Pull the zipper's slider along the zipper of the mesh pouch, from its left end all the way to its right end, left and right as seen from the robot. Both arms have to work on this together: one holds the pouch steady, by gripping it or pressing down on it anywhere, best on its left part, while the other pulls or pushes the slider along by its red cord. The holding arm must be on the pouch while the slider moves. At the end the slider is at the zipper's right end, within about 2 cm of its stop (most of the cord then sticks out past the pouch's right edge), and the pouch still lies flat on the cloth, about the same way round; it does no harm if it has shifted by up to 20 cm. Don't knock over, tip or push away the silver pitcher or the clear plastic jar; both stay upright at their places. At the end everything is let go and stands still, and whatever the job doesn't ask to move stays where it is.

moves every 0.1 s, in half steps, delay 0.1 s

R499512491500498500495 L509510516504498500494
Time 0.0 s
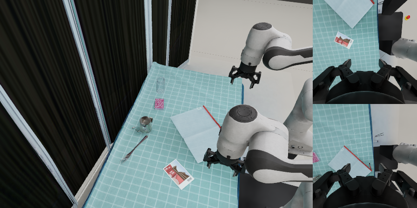C548 R612703466502600501592499462085e719616418 L564704349503600499593497462085e670616303

R499524482500498500495 L521520532508498498494
R499544466500496500486 L538538559512496497484
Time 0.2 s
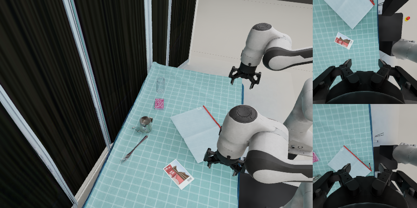C548 R612705465502600501593498463080e720616418 L566705352504600502593497463079e670617302

R498556460501494502490 L546546573517494497488
R498566453499494503480 L552556586521492497476
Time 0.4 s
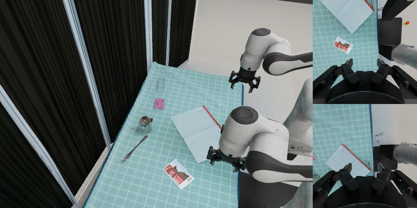C548 R612710460502600501594498465070e720616419 L571710360505600508594498465067e670617301

R499572450499494503488 L555562591523490496484
R499574450500494500478 L555566595523492496469
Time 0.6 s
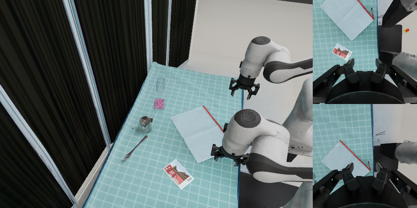C548 R613718455501600501595499467059e719616420 L577716369507598517595499468057e669617299

R495576452500492500487 L555568595522492494478
R495576455498492501476 L551570593522492494471
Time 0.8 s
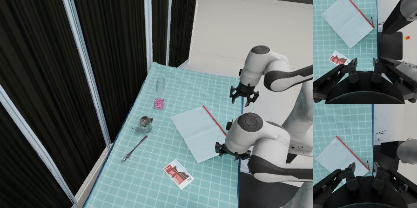C548 R612726450502600501596499470049e717615421 L583723379508597525596499471040e665615299

R497578455499494503484 L549572594523492496480
R500578456501494502475 L548574595523492496473
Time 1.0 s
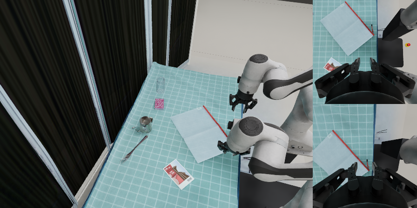C548 R612734446501600500596499473039e713613423 L588730388509594533596500474023e657613301

R498580457500494500481 L544576592523490496482
R497580463498494501486 L539580591525490495480
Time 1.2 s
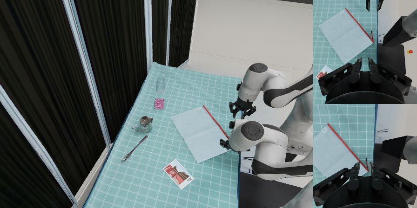C548 R613742441501600501597499475022e706611425 L593738398510591540597500477013e647610307

R496582465498492501495 L536586590525492495487
R501578469499492503500 L527588586525492495500e429510665
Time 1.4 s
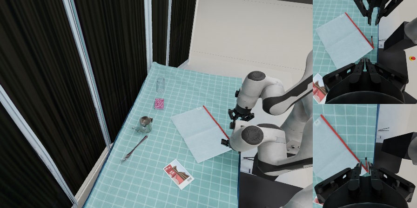C548 R612750438501600500598499478017e697609427 L596744405511588546598499479001e638609316

R501572474 L522600586524490498500e439526678
R500556484501496502500 L520604579522490499500e444534666
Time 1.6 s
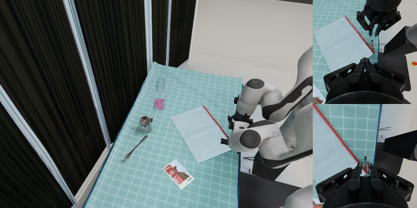C548 R613758435500600500598500480017e687609428 L598750410511585552598499481001e633610328

R499546487 L514598573521490500500e448542646
R499530494500498500500 L501574550516492500499e460536604
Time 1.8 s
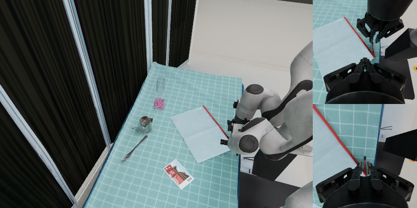C548 R613763433500600501598500482017e679609430 L600759416511581557599499483001e629613341

R499522498 L493546527510496501499e474524559
R498510501 L494508506
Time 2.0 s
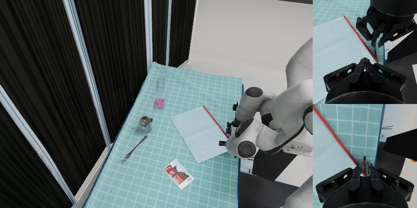C548 R613765433500600500598500482017e675609430 L599766420510579560599499485001e626616348

L498496501
hold
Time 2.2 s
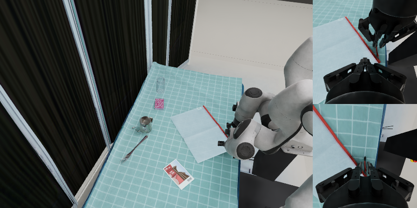C548 R613766433500600500598500482017e674610430 L599765420509579561599500485001e626616349

hold
hold
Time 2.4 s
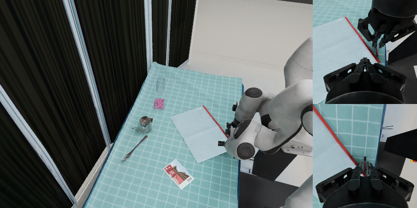C548 R613766433500600500598500482017e674610430 L599765420509579561599500485001e626616349

R501506502 L505506504
R505512504 L507512508
R506516506 L507520508
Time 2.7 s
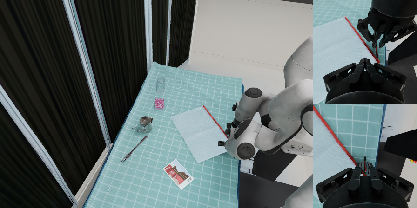C548 R613767433500600500598500482017e673610431 L600766420509579561599500485001e625616350

R503516505500498500500 L501520506
R499510503 L499512503
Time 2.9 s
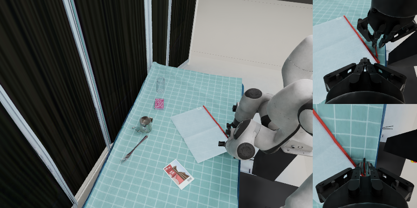C548 R614768434500600500599500483017e671610432 L600768421509579561599500485001e625617352

R500510500 L498510501
R499510498 L500512500
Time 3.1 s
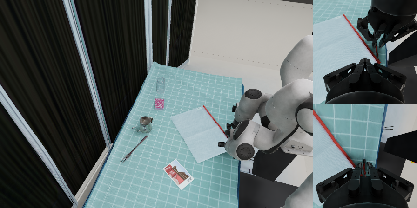C548 R614769434500600500599500483017e669611432 L600769421509579561599500485001e624618353

R500508500 L500512500
R498508501 L499510503
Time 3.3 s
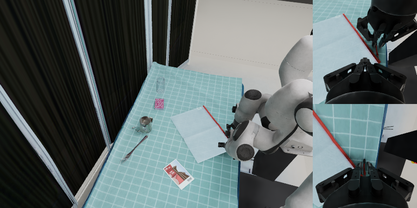C548 R614770434500600500599500483017e668611433 L600770421509579561599500485001e624618353

R500506500 L498512501
R500506500 L498514501
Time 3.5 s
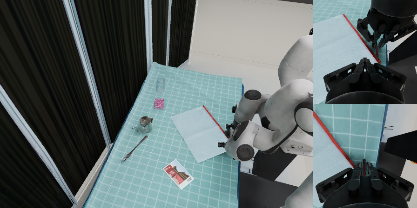C548 R614771434500600500599500483017e667611433 L600770421509578561599500485001e624618353

R500506500 L500514500
R498502501498500501483 L499514498
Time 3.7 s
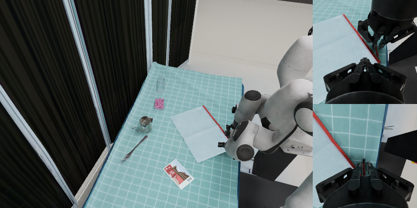C548 R614771434500600500599500483017e666611433 L600770421509578562599500485001e624618353

R500502500498500501483 L499514498
R501500502500500500486 L499514498
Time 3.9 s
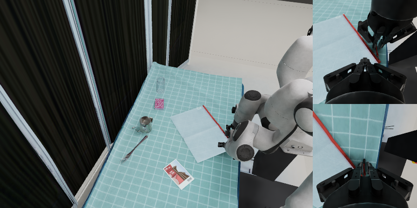C548 R613771434499600500599501483007e666611433 L600770421509578562599500485001e624618353

R504502500502500499493 L499514498
R504502500500500500493 L499514498
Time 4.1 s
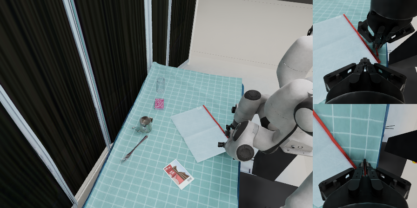C548 R613771434499600500599501483007e666611433 L600770421509578562599500485001e624618353

R504502500500500500493 L499514498
R504502500 L501514497
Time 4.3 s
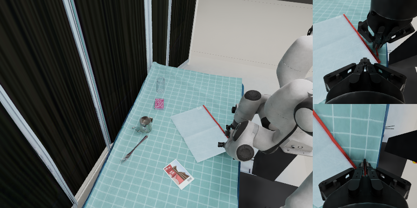C548 R613771434499600500599501483007e666611433 L600770421509578562599500485001e624618353

R504502500 L501514497
R504502500 L499514498
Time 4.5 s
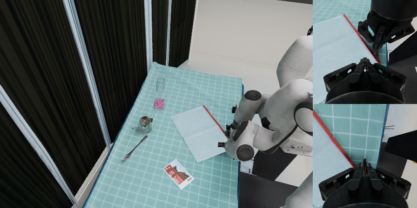C548 R613771434499600500599501483007e666611434 L600770421509578562599500485001e624618353

L499514498
L499514498
L501514497
L501514497
L499514498
L501514497
L501514497
L501514497
L501514497
R499500510 L501514497
R492498523 L499514498
R481496548 L501514497
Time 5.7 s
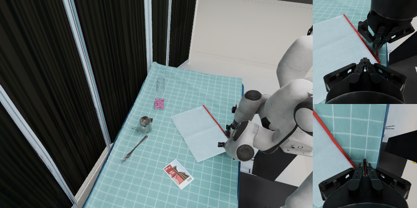C548 R612771437499600500599501483007e666612434 L600770422509578562599500485001e624618354

R473496566 L499514494
R463494584 L499514491
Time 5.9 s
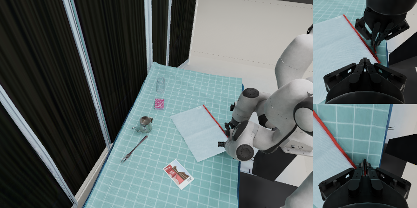C548 R610771442499600500599501483007e665612436 L600770422509578562599500485001e624619354

R459494593 L498514489
R457496598 L498514489
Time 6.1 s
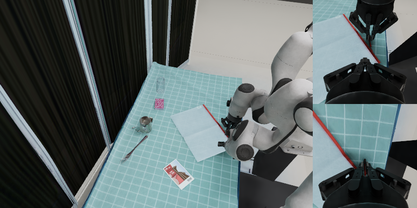C548 R607770450499600500599501483007e663613439 L600770422509578562599500485001e624619354

R456498597 L498516489
R457498594 L498516489
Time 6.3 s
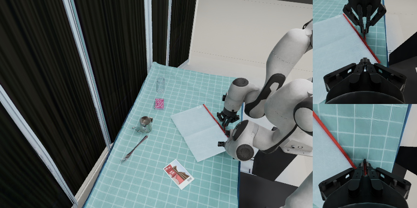C548 R602770460499600500599501483007e660614443 L600770422509578562599500485001e624619354

R456498597 L498514489
R456498597 L498514489
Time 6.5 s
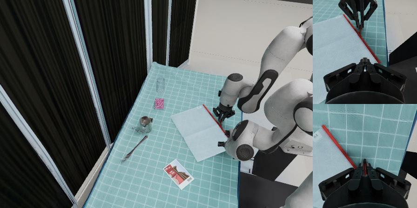C548 R598770470500600500599500483007e658615446 L600770422509578562599500485001e624619354

R456498597 L498514489
R457498594 L498514489
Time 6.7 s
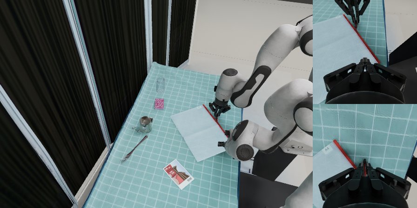C548 R594771479500600500599500483007e655617450 L600770422509578562599500485001e624619354

R455496595 L498514489
R459496588 L498514489
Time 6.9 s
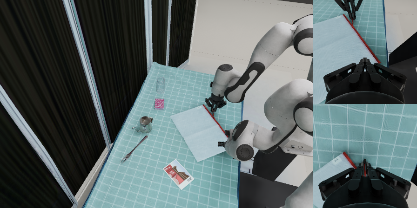C548 R590771489500600500599500483007e653620454 L600770422509578562599500485001e624619354

R461498580 L498514489
R469498566 L498514489
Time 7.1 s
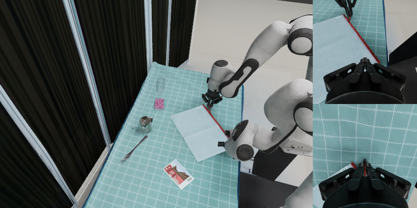C548 R587771497500600500599500483007e651622457 L600770422509578562599500485001e624619354

R473498557 L498514489
R478496542 L498514489
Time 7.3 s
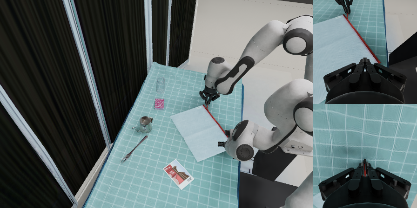C548 R584771503500600500599500483007e649624460 L600770422509578562599500485001e624619354

R481498534 L498514489
R484498525 L498514489
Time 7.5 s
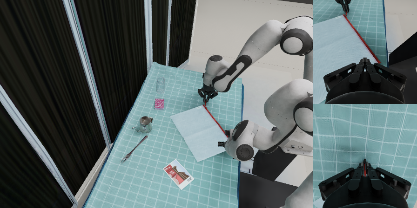C548 R583771506500600500599500483007e648625461 L600770422509578562599500485001e624619354

R487500521 L498514489
R493500511 L498514489
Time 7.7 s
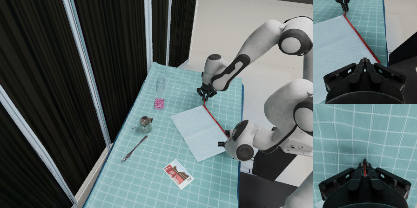C548 R582771508500600500599500483007e648625462 L600770422509578562599500485001e624619354

R495500503 L498514489
R496500500 L498514489
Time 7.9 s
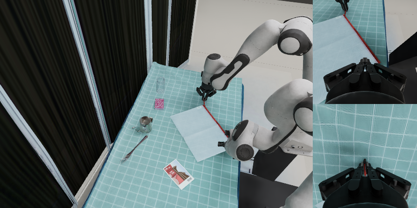C548 R582771509500600500599500483007e647626463 L600770422509578562599500485001e624619354

R496500500 L498514489
R496500500 L498514489
R496500500 L498514489
R496500500 L498514489
R496500500 L498514489
R496500500500500500517 L498514489
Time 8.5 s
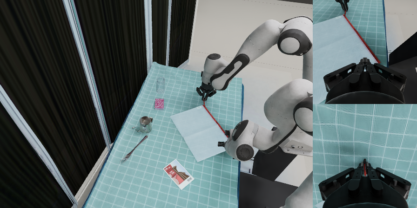C548 R582771509500600500599500483007e647626463 L600770422509578562599500485001e624619354

R498500501500500500517 L498514489
R498498501500500500524 L498510489
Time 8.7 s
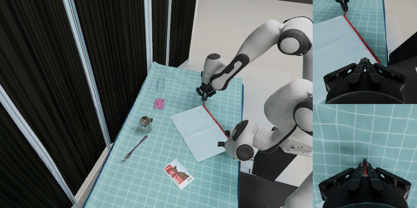C548 R581771509500600500599500483016e647626463 L600770422509578562599500485001e624619354

R500496500500500500516 L498506489
R501472502500500500520 L498480489
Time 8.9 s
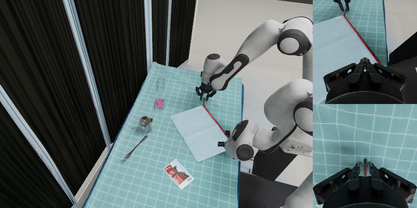C548 R581771509500600500599500483032e647626462 L600770422509578562599500485001e624618353

R501450502500500500513 L498454489
R502418499499500498525 L501418486499500498515
